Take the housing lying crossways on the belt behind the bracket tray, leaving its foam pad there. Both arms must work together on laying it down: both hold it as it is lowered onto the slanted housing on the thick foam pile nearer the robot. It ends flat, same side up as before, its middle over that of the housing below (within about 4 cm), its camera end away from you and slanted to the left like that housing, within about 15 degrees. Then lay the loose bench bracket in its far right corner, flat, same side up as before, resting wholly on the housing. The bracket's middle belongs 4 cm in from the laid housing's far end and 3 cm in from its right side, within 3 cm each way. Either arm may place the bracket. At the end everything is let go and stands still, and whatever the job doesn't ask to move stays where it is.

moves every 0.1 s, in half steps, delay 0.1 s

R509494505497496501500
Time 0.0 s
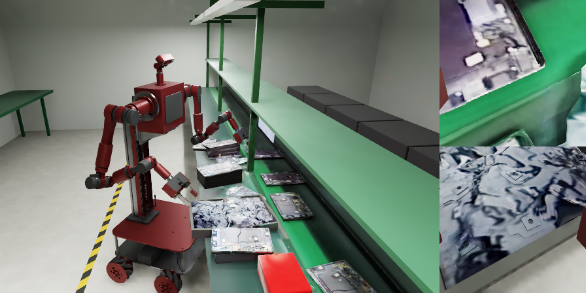C520 R463709613574562473467499406092e340699644 L552711809552584483468500405092e463702851

R518490509492492502500 L499496495
R521488508492492502500 L499496495
R521488508492492502500 L500498496
R523486509491492504500 L500498496
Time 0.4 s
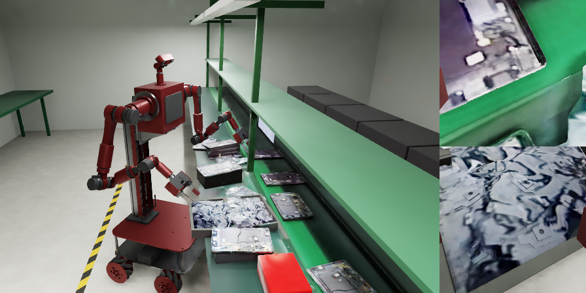C520 R467708615575561475472494404092e343700642 L552711809552584483468500405092e463702851

R522486511491492504500 L500498496
R522486511492492502500
R523488509492492502500
R521488508492492502500
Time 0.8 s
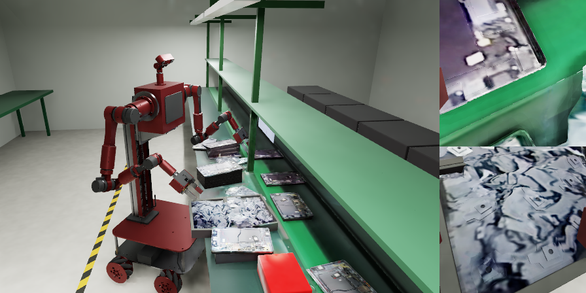C520 R472705618575561476478488403092e350702640 L552711809552583483468500405092e463702851

R521486508492492502500
R521486508492492502500
R521486508492492502500
R522488511491492504500
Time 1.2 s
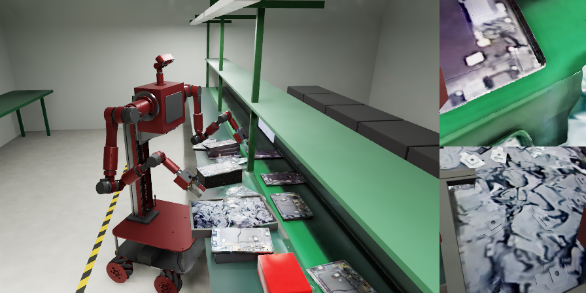C520 R477703620576561477485483403092e356702638 L552711809552583483468500405092e463702851

R523486509489492503500
R523486509490492501500
R513492506495494501500
R513492506495494501500
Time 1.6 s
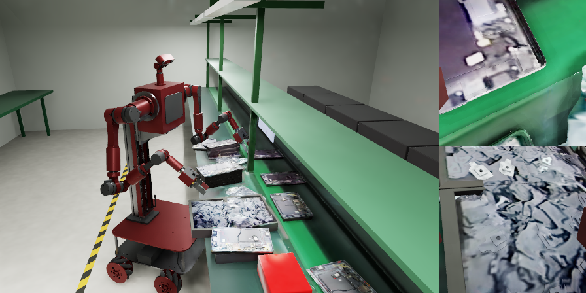C520 R481700622577560477490476403092e362703636 L552711809552583483468500405092e463702851

R519488507492492502500
R523486509491492504500
R523486509491492504500
R523486509492492502500
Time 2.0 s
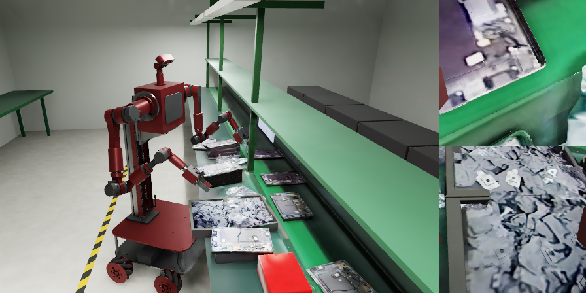C520 R485698625577560479497471404092e367703634 L552711809552583483468500405092e463702851

R523486509492492502500
R513492506493494500500
R513492506493494500500
R518490509491492504500
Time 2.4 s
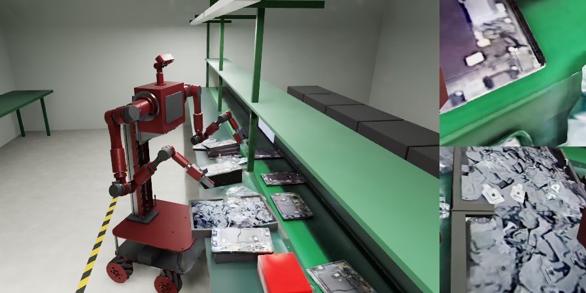C520 R489697627578560480502467406092e373703633 L552711809552583483468500405092e463702851

R523488509491492504500
R523488509492492502500
R523488509490492501500
R520490510492492502500
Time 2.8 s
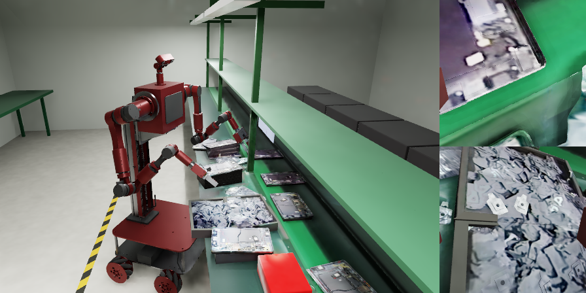C520 R494694630578560481509460409092e379702631 L552711809552583483468500405092e463702851

R520492510491492504500
R523492509489490503500
R523490512489490503500
R522492511491492504500
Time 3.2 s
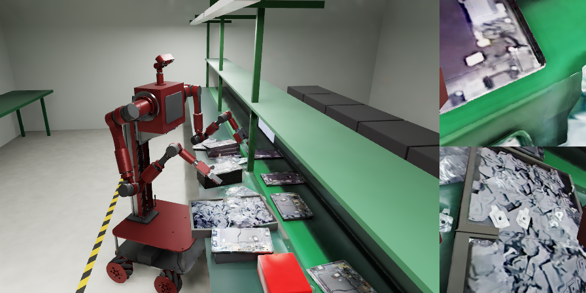C520 R499693632578560483516455412092e385701630 L552711809552583483468500405092e463702851

R522492511491490504500
R515494507492492502500
R516494508492494502500
R520496510489492503500
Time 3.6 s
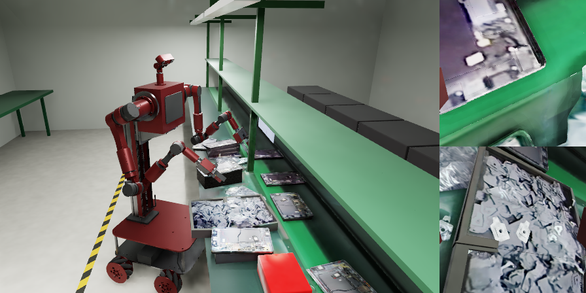C520 R503692635578561484522450416092e391700629 L552711809552583483468500405092e463702851

R523494512489490503500
R523494512489490503500
R523494512489490503500
R513496506495494501500
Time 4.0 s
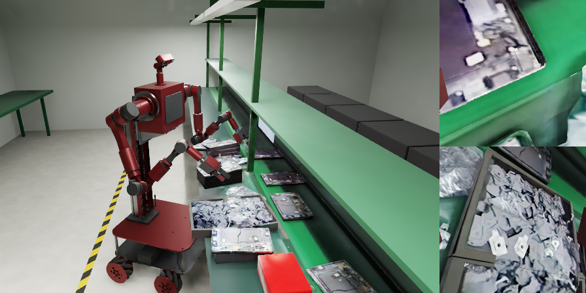C520 R508691638578561486529444422092e396698628 L552711809552583483468500405092e463702851

R510498506495494501500
R517498510489490503500
R522498511489490503500
R522498513489490503500
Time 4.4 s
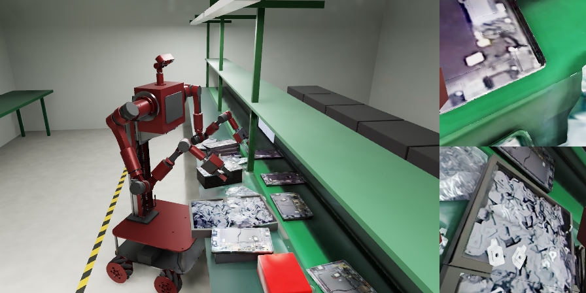C520 R512691641578561487535441427092e400697627 L552711809552583483468500405092e463702851

R521498512489490503500
R521498512489490503500
R522500511489490503500
R522500513489490503500
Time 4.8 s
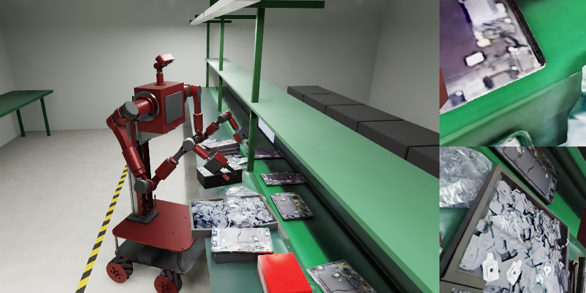C520 R516691644578562489541436435092e404695626 L552711809552583483468500405092e463702851

R521500512489490503500
R517498510489490503500
R519500511489490503500
R521502512489490503500
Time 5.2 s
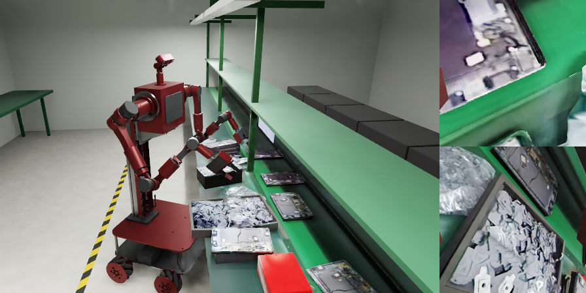C520 R521691647578562490547432444092e409693626 L552711809552583483468500405092e463702851

R521504512489490503500
R521502512489490503500
R517502510491490504500
R517502510491490504500
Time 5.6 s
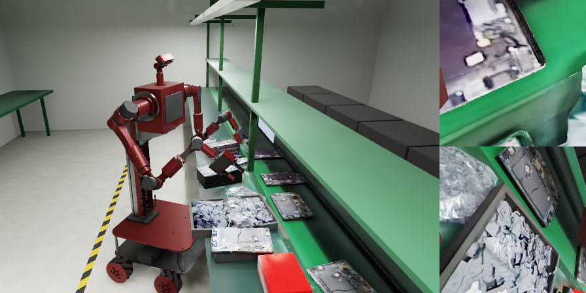C520 R525692651577563492553430453092e413691626 L552711809552583483468500405092e463702851

R521502512489490503500
R522502513487490502500
R521504512489490503500
R517502510491490504500
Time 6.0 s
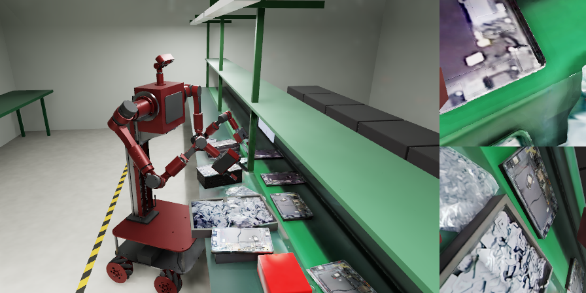C520 R530693654577564493558427463092e417689625 L552711809552583483468500405092e463702851

R517502510489490503500
R519502511489490503500
R519502511489490503500
R517502510490492501500
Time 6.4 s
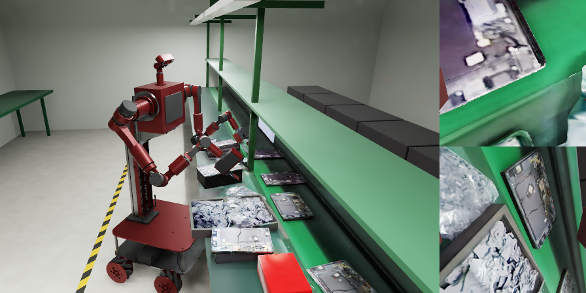C520 R534693658576565495562426473092e421687626 L552711809552583483468500405092e463702851

R515502509492492502500
R510502506493494503500
R510500503495496501500
R511502504493494500500
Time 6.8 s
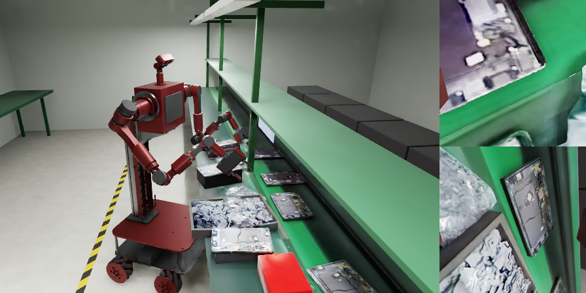C520 R536694660575566495564426479092e424685626 L552711809552583483468500405092e463702851

R511502504492494502500
R510500503493496503500
R510500503495496501500
R508500502495496501500
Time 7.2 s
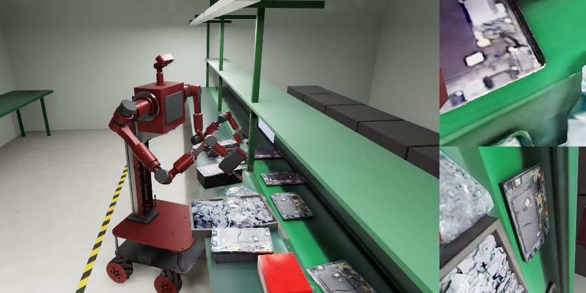C520 R539695662575566496565425485092e427684626 L552711809552583483468500405092e463702851

R506500501
R506500501497496501500
R504502500495496501500
R503500499
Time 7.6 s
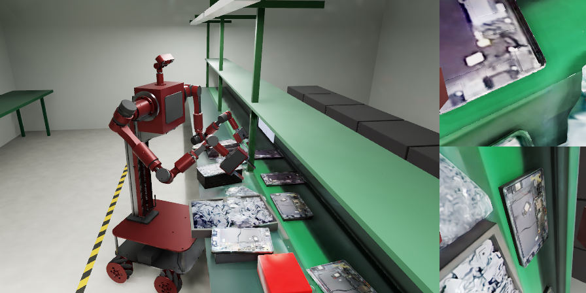C520 R540695663575567496566426489092e428683627 L552711809552583483468500405092e463702851

R503500499497498501500
hold
R502500497
R504500498497498501500
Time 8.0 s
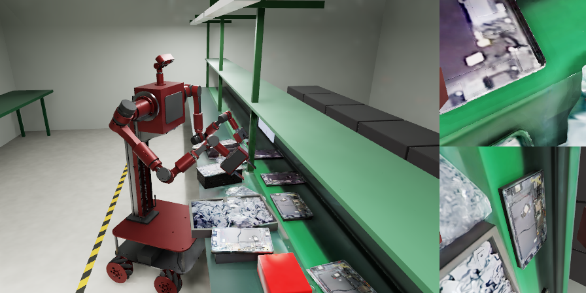C520 R541695663574567496566426490092e429683627 L552711809552583483468500405092e463702851

R505500499
R503500499496498502500
R503498499
R503498499496498500500e501502510
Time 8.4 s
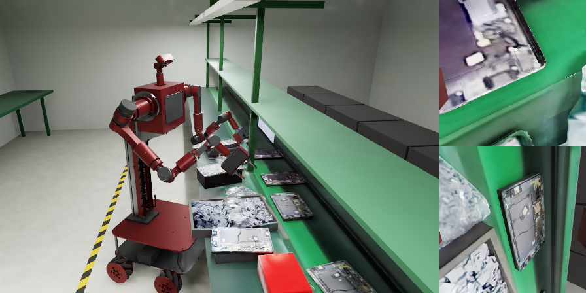C520 R542695664574567497567426493092e430682627 L552711809552583483468500405092e463702851

R504500498e500504512
R503502499497498501500
R503500499
R502500497
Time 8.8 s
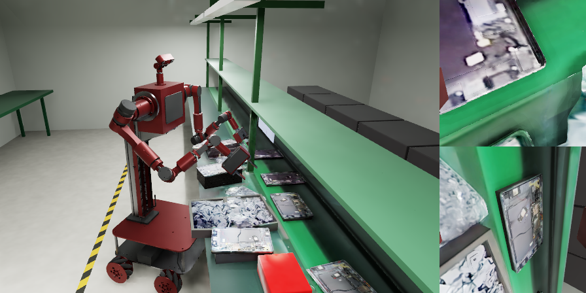C520 R543695665574567497567426495092e430682629 L552711809552583483468500405092e463702851

hold
R500500496
R500500496
R499500495
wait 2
R512502500498504499500
R523508500498508499500
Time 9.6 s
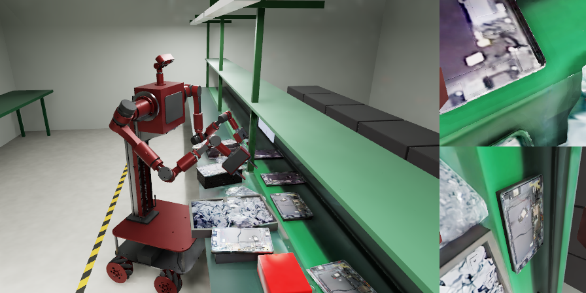C520 R544696664574567495567426495092e431682629 L552711809552583483468500405092e463702851

R519506500499508497500
R519506500499508497500
R524508498499510497500
R526508499498510496500
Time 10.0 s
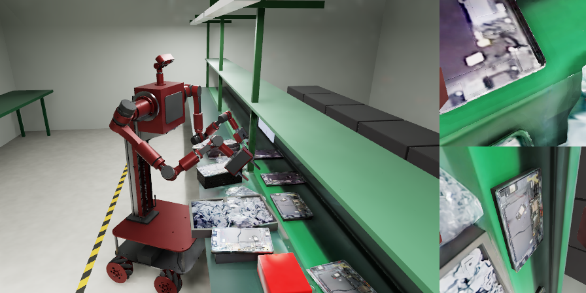C520 R549697664575566490565425491092e433682633 L552711809552583483468500405092e463702851

R526508499499510495500
R526510499500510496500e507502535
R526510499499510497500e508502537
R527508502499512497500
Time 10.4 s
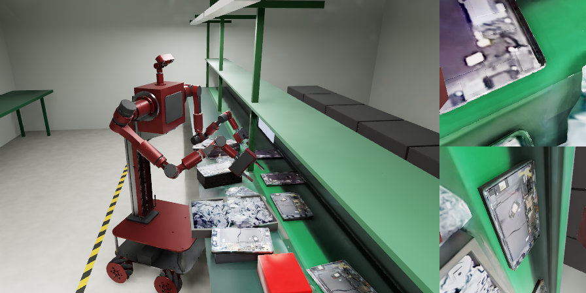C520 R555699664576563484561422487092e435681639 L552711809552583483468500405092e463702851

R527508502500512496500
R526508499499510495500
R526508499498510496500
R523508500499508497500
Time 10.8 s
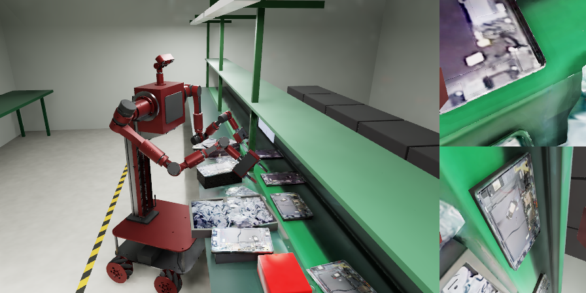C520 R560701664576561477558421483092e437680644 L552711809552583483468500405092e463702851

R522510499499506497500
R521514496499508497500e507496527
R521516496499508497500e506496532
R520516498501506498500
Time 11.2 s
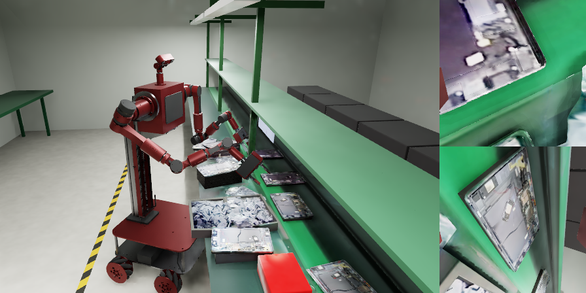C520 R565704663576559472555419480092e440678649 L552711809552583483468500405092e463702851

R520514498501506498500
R515510498
R511510497
R509514496498502499500
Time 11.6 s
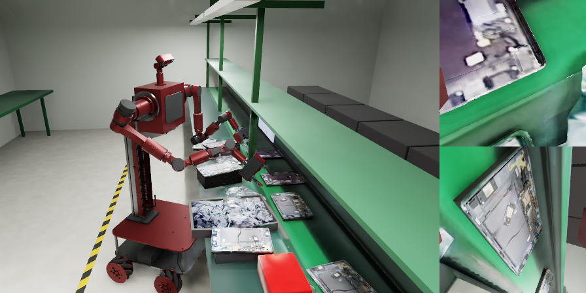C520 R568707662576559471554419478092e441677652 L552711809552583483468500405092e463702851

R508514495e499502518
R507512497e497502517
R505510499
R505512496
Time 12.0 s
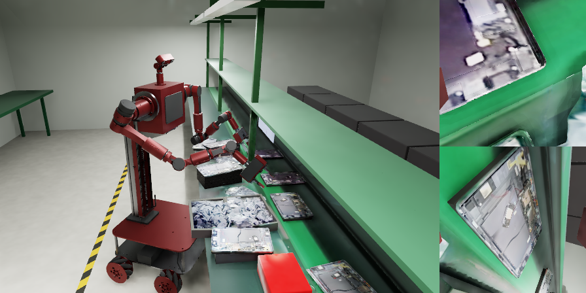C520 R569709662576558470553418479092e441677654 L552711809552583483468500405092e463702851

R505510496
R504508498
R504506498
R503504499
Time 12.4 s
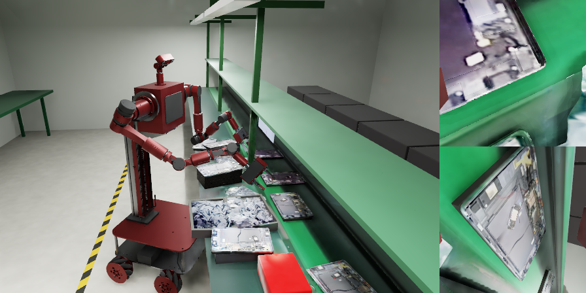C520 R570711661576558470554419479092e441677655 L552711809552583483468500405092e463702851

R501504498e497502512
R503506499e496502514
R504506498
R501506498
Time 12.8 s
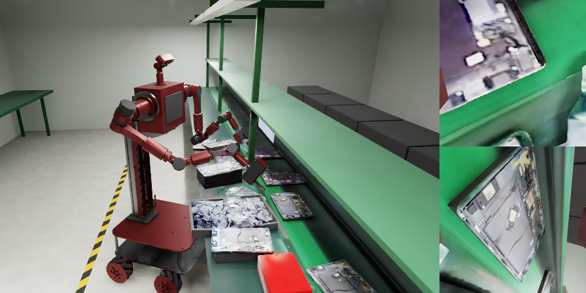C520 R571712661576558470553418479092e441677656 L552711809552583483468500405092e463702851

R501504498
R504504498
R502506497
R501506498
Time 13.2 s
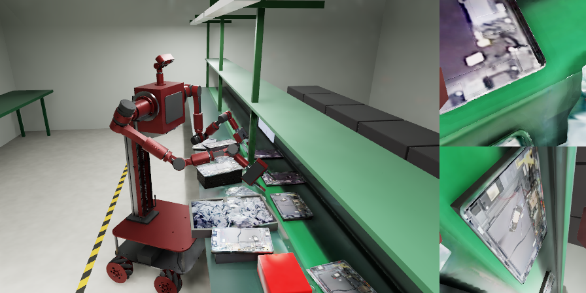C520 R571713661576558470554418479092e441677656 L552711809552583483468500405092e463702851

R503504499
R504504498
R502506497e497502512
R501506498e496502514
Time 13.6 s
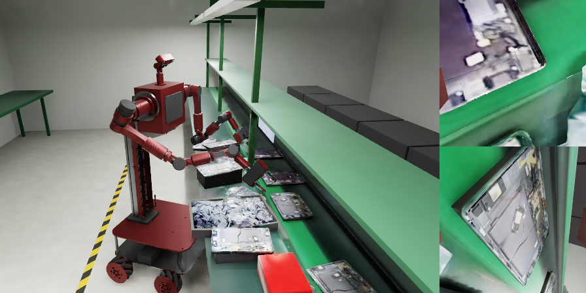C520 R572713660576557469553418479092e441677657 L552711809552583483468500405092e463702851

R500504500
hold
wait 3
R504508498
R507514497
